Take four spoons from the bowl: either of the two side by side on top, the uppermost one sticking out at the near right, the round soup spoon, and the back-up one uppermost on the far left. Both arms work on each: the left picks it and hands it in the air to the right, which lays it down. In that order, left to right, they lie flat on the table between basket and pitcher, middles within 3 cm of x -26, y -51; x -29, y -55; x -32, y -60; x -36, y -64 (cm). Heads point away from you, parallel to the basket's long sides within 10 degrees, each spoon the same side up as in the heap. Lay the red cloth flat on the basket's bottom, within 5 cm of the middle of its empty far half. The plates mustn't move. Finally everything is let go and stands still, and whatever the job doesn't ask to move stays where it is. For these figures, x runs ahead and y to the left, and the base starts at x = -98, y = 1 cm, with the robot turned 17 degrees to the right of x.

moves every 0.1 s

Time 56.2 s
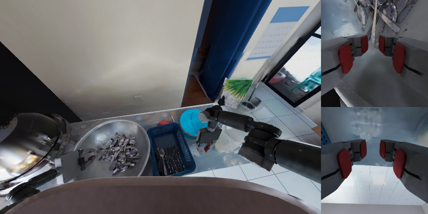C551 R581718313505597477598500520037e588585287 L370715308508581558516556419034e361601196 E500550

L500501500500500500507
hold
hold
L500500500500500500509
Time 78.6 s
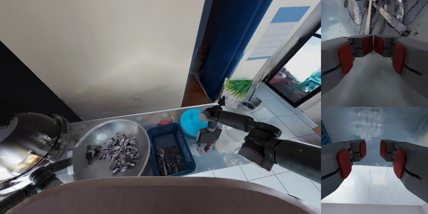C551 R581718313504597477598500520039e588585287 L372726317508586551515550414007e360608212 E500550

L500501501500500500505
L500501500500500500505
R500501500500500500507
L500501500500500500505
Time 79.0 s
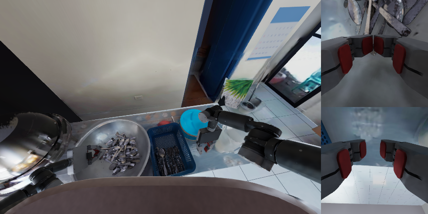C551 R581718313504597477598500520038e588585287 L372726317508586551514550414006e360607212 E500550

L500501501500500500505
L500500501500500500505
L500500500500500500506
L500501500500500500505
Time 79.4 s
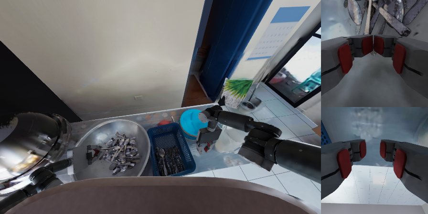C551 R581718313504597477598500520036e588585287 L372727317508586551514550414006e360608212 E500550

hold
L500500500500500500506
L501500500500500500506
hold
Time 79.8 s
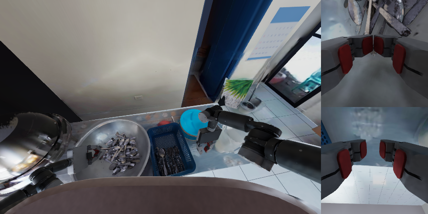C551 R581718313504597477598500520034e588585287 L373726317508586551515550414005e360608212 E500550

L500501501500500500506
R501501500500500500506 L500501500500500500506
L500501499500500500506
L500500500500500500505
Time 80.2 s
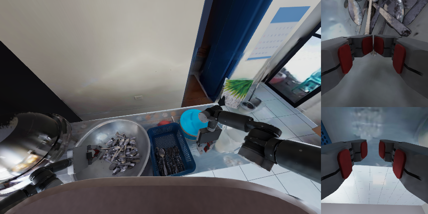C551 R581718313504597477598500520033e588585287 L373726317508586551515550414007e360608212 E500550

L500500501
L500501501500500500507
L500501500500500500505
L501500500500500500505
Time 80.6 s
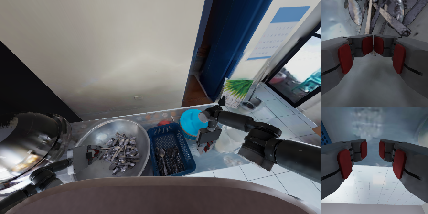C551 R581718313504597477598500520036e588585287 L373726317508586551515550414006e360608212 E500550

L500501500500500500505
L500501500500500500507
hold
L500501500500500500507
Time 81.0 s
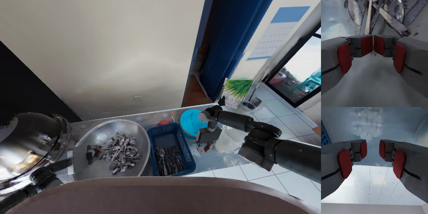C551 R581718313504597477598500520034e588585287 L373726317508586551515550414004e360608212 E500550

R500500499500500500505 L500501501500500500506
L501500501
L501500500500500500506
L500501500500500500505
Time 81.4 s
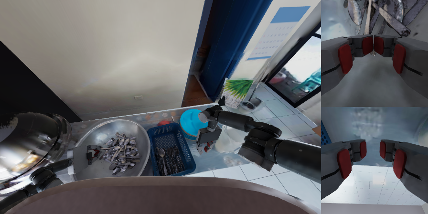C551 R581718313504597477598500520037e588585287 L373727317508586551515549414006e360608212 E500550

L500501500500500500505
L500500500500500500507
hold
R500501500500500500506 L500501501500500500505
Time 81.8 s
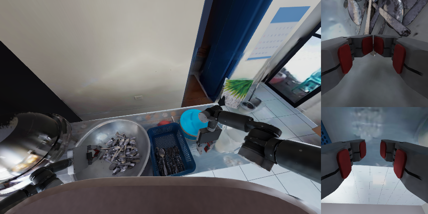C551 R581718313504597477598500520039e588585287 L373727317508586551515549414006e360608212 E500550

L500501501500500500505
L500501500500500500505
L500500500500500500507
L500500500500500500505
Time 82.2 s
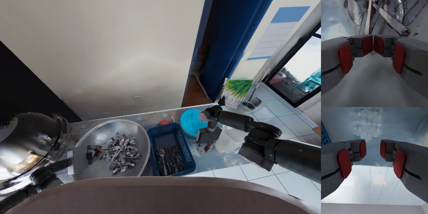C551 R581718313504597477598500520037e588585287 L373727317508586551515550414006e360608212 E500550

L500501500500500500505
L500501500500500500507
hold
L500500500500500500507
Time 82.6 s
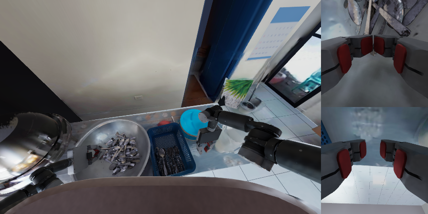C551 R581718313504597477598500520036e588585287 L373727317508586551515550414005e360608212 E500550

L501501500500500500505
L500501500500500500505
L500500501500500500505
L500501500500501500506
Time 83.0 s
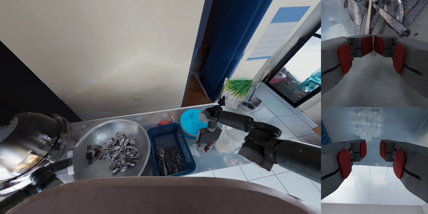C551 R581718313504597477598500520035e588585287 L373726317508586551515550414005e361608212 E500550

L501501501500500500506
L500500501500500500505
L501500500500500500505
L500501500500500500506
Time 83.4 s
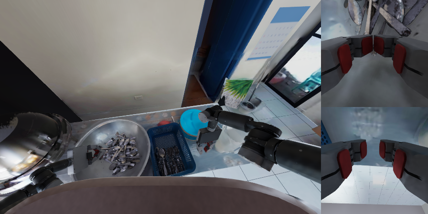C551 R581718313504597477598500520034e588585287 L373726317508586551515550414006e360608212 E500550

L500501500500500500505
R500500500500501500506
L500501500500500500506
hold
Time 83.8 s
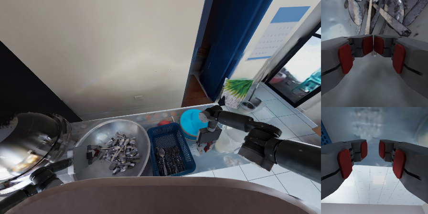C551 R581718313504597477598500520033e588585287 L373726317508586551515550414007e361608212 E500550

hold
L500500500500500500505
L500500501500500500505
L500501500500500500506
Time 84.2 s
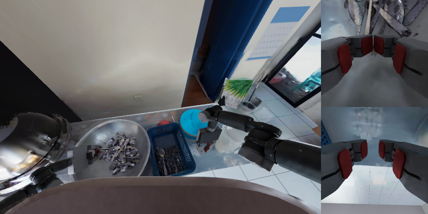C551 R581718313504597477598500520032e588585287 L373726317508586551515550414005e361608212 E500550

R500501500500500500505 L501501500500500500506
hold
L500500501500500500505
L500500500500500500505
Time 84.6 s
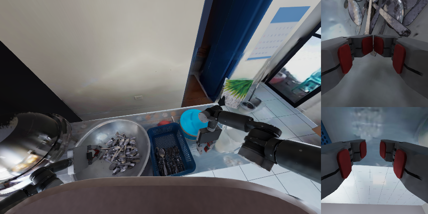C551 R581718313504597477598500520038e588585287 L373727317508586551515550414005e361608212 E500550

L501501500500500500506
L500501500500501500506
L500500500500500500505
R501501500500500500505
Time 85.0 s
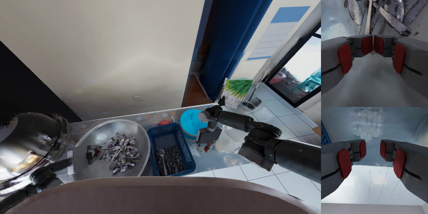C551 R581718313504597477598500520038e588585287 L373726317508586551515550414005e360608212 E500550

R501501500 L500501500500500500507
R500500500 L500501501500501500505
R500500500500500500505 L500500501500500500507
L500501500500500500505
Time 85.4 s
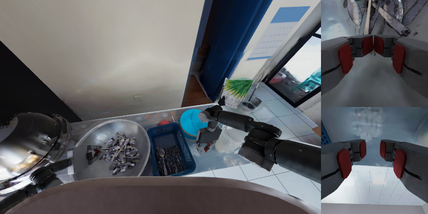C551 R581718313504597477598500520038e588585287 L373727316508586551514549414007e360608212 E500550

hold
L500500500500500500507
hold
L500501500500500500505
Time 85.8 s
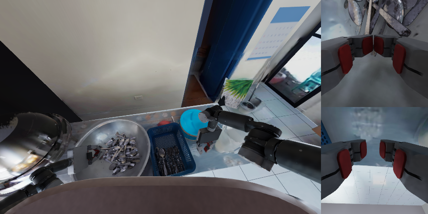C551 R581718313504597477598500520034e588585287 L373726317508586551514550414006e360608212 E500550

L500501501500500500505
R500501500500500500506 L500501500500500500506
L501500500500500500506
hold
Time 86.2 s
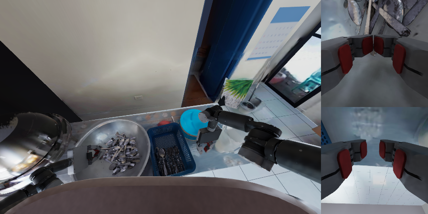C551 R581718313504597477598500520035e588585287 L373727317508586551514549414006e360608212 E500550

L500501501500500500505
R500500500500500500506 L500501501500500500506
R500500499
L500500500500500500507
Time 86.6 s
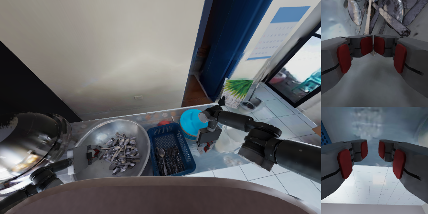C551 R581718313504597477598500520034e588585287 L373727317508586551514549414005e360608212 E500550

L500500500500500500505
L500501500500500500505
L500501500500500500506
L500500500500500500505
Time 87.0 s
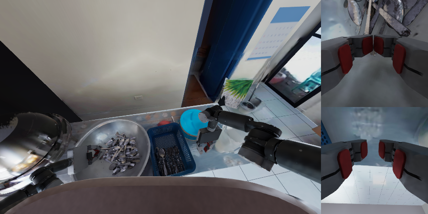C551 R581718313504597477598500520035e588585287 L373727317508586551515549414006e360608212 E500550

R501501500500500500505 L500500500500500500506
L500501501500500500506
hold
L500500500500500500506
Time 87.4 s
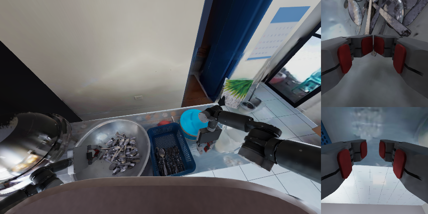C551 R581718313504597477598500520036e588585287 L373726317508586551515550414006e360608212 E500550

R500501500500500500505 L500500500500500500505
L500501500500500500506
L500501501500500500505
L500501500500500500505
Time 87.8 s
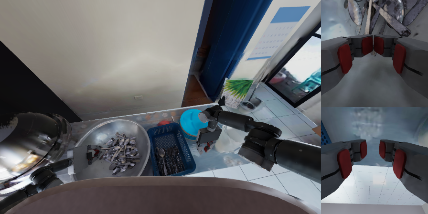C551 R581718313504597477598500520037e588585287 L373726317508586551515550414006e360608212 E500550

L501500500500500500507
hold
L500501500500500500505
L500501501500500500505
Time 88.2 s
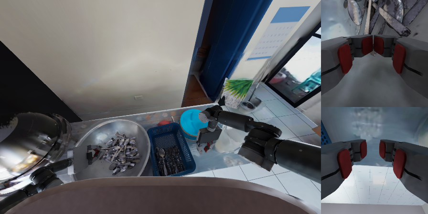C551 R581718313504597477598500520037e588585287 L373727317508586551515549414006e361608212 E500550

L500501500500500500506
L500500500500500500505
hold
R500500500500500500505 L500500500500500500505
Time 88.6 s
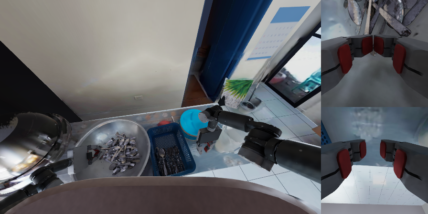C551 R581718313504597477598500520039e588585287 L373727317508586551515549414005e361608212 E500550

L500501500500500500506
L500501500500500500507
L500500501500500500505
L500494497500501500506
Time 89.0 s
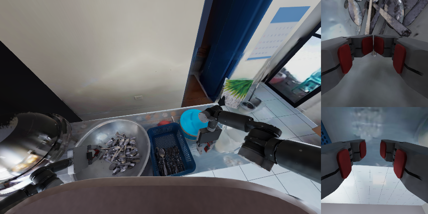C551 R581718313504597477598500520039e588585287 L373726317508586551515550414006e361608212 E500550

L499489493500500500508
L498490497500502499522
L498491504500505499525
L496491507500506499507
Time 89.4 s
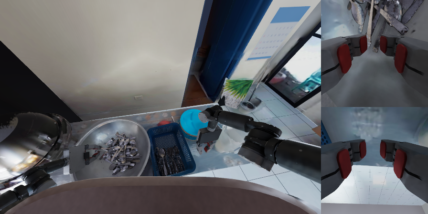C551 R581718313504597477598500520037e588585287 L372722316511586550512549414032e354603212 E500550

L497491507500505499500
L497495504
R500501500500500500505 L499499501500501500507
hold
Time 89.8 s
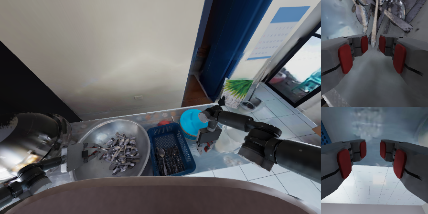C551 R581718313504597477598500520034e588585287 L371720318513586550509549413027e350599215 E500550

hold
R500501500500500500505 L500501500500500500506
R500500500 L500501500500500500505
hold
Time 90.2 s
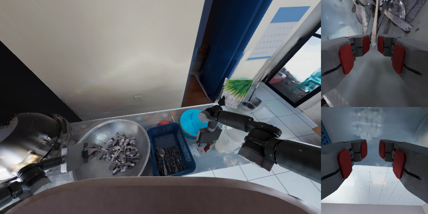C551 R581718313504597477598500520034e588585287 L371720318514586550509549413025e350599215 E500550

L500501500500500500505
R500501500500500500505 L500500501500500500506
hold
hold
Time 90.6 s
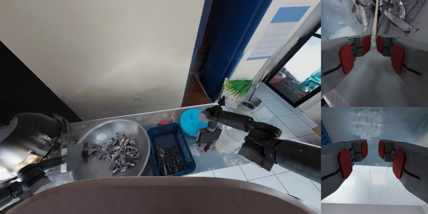C551 R581718313504597477598500520035e588585287 L371720318514585550509549413028e350599215 E500550

R501501500500500500505 L500501500500500500508
R500501500
hold
L500500500500500500506
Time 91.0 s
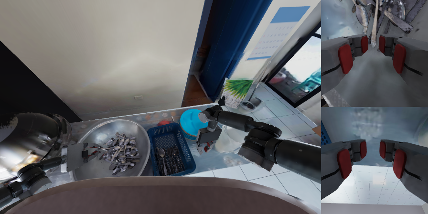C551 R581718313504597477598500520036e588585287 L371720318514585550509549413032e350599215 E500550

hold
hold
L500501500500500500506
R500500500500500500506 L500501500500500500506
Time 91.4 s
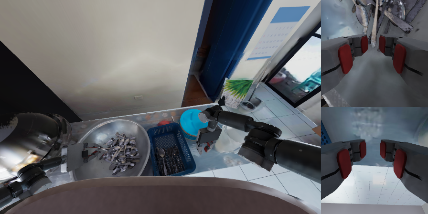C551 R581718313504597477598500520038e588585287 L371720318514585550509549413030e350599215 E500550

hold
hold
R500501500500500500505 L500500501500500500508
hold
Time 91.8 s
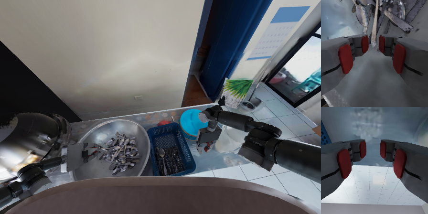C551 R581718313504597477598500520036e588585287 L371720318514585550509549413027e350599215 E500550

hold
L500501500500500500505
R500501499500500500506
R500500500
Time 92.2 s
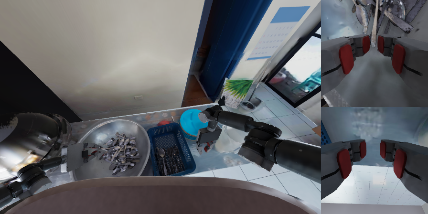C551 R581718313504597477598500520035e588585287 L371719318514585550509549413025e350599215 E500550

L500500500500500500505
L500501500500500500506
hold
hold
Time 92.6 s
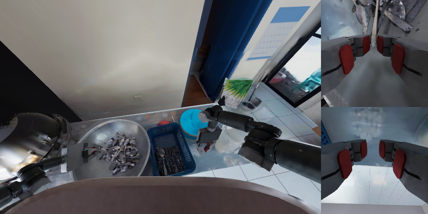C551 R581718313504597477598500520034e588585287 L371719318514585550509549413028e350599215 E500550

L500500500500501500508
R500501500500500500505
hold
L500501500500500500506
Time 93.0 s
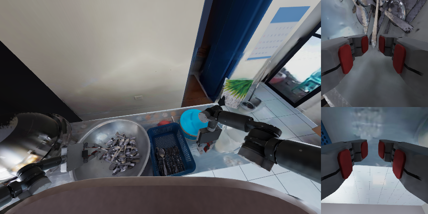C551 R581718313504597477598500520030e588585287 L371719318514585550509549413031e349599215 E500550

R500500500500500500506 L500500501500500500505
hold
hold
R501501500500501500505 L500501500500500500507
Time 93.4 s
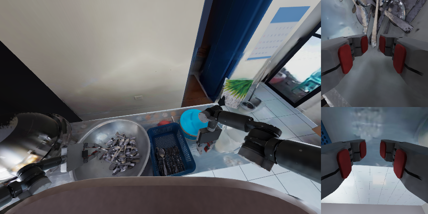C551 R581718313504597477598500520038e588585287 L371719318514585550509549413032e349599215 E500550

hold
hold
L500501500500500500505
R500501500500500500505
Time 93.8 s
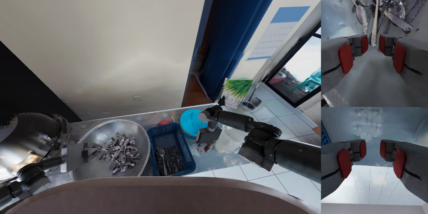C551 R581718313504597477598500520037e588585287 L371719318514585550509549413029e349599215 E500550

hold
hold
R500500500500500500506 L500501500500500500508
R500500499
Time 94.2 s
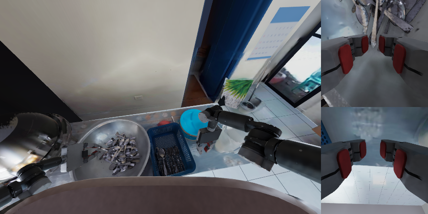C551 R581718313504597477598500520036e588585287 L371720318514586550509549413027e350599215 E500550

R500501499
L501500500500500500506
hold
hold
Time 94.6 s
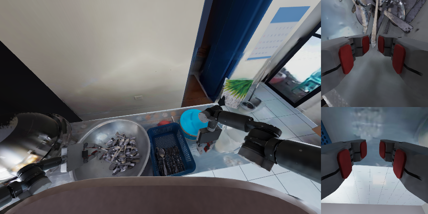C551 R581718313504597477598500520035e588585287 L371720318514586550509549413026e350599215 E500550

hold
L500501500500500500506
hold
hold
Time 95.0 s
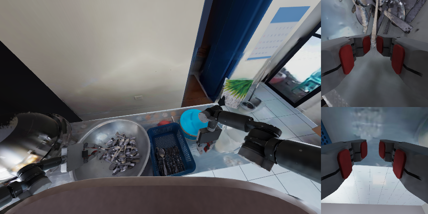C551 R581718313504597477598500520035e588585287 L371720318514586550509549413027e350599215 E500550

L500500501500500500508
hold
hold
L500501500500500500505
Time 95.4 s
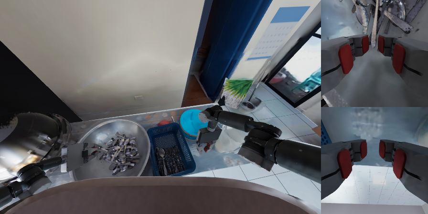C551 R581718313504597477598500520034e588585287 L371720318514585550509549413027e350599215 E500550

R500500500500500500505 L500501500500500500505
R501501500
hold
R500500500500500500505 L500500500500500500509
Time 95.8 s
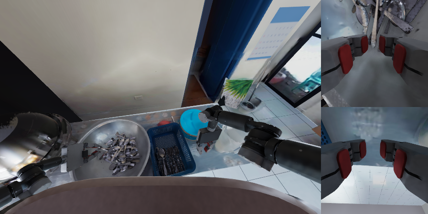C551 R581718313504597477598500520039e588585287 L371720318514585550509549413032e350599215 E500550

hold
hold
L500501500500500500506
hold
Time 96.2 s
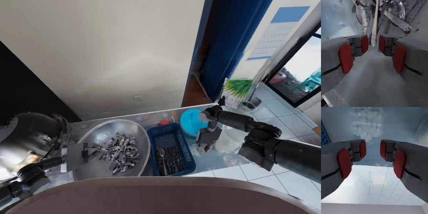C551 R581718313504597477598500520039e588585287 L371720318514585550509549413027e350599215 E500550

hold
L500500500500500500506
L500500500500500500506
hold
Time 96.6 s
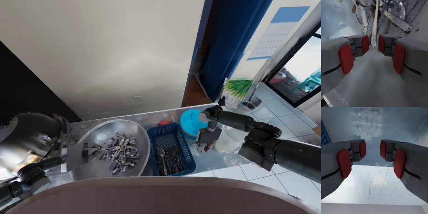C551 R581718313504597477598501520038e588585287 L371719318514585550509549413026e350599215 E500550

L506498500500500501500
L511495499499500503505
R500501500500500500505 L513494498
L514494498499500502500
